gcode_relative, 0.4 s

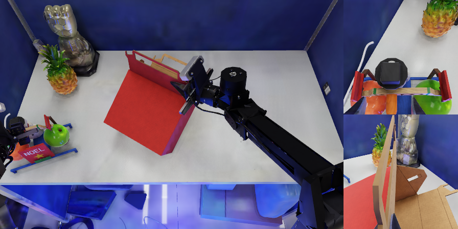R 470 -47 253, 57 79 -21, 81 -58 4, 3. L 369 417 211, 77 23 -60, 29 -96 0, 42. Camera 4 -4 846, 52 -4 -85, -7 -100 0

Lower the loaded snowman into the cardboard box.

T1 G91 G1 X-23.7 Y30.8 Z6.4 A-7.9 B-12.6 C7.8 S0.0
T2 G91 G1 X-0.4 Y-0.7 Z-0.2 A0.0 B0.0 C0.0 S42.3
